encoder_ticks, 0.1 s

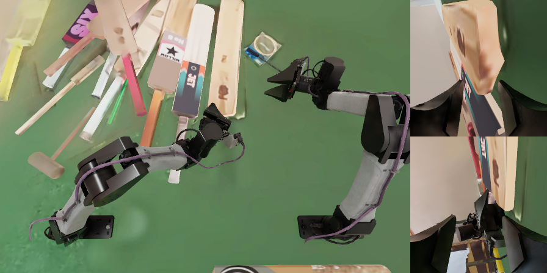R joints 0 133 77 30 -69 73, 478 -232 90, 33 93 -15, -16 -11 -98, 63. L joints -58 138 79 35 -30 79, 406 -25 29, 84 -41 -35, -31 18 -93, 47. Camera 61 3 731, 33 0 -95, 0 -100 0
2043,3565,2929,2393,1262,2875,63,1391,3617,2943,2446,1712,2948,47

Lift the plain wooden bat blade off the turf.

2043,3565,2929,2393,1262,2875,62,1424,3635,2966,2439,1828,2987,46
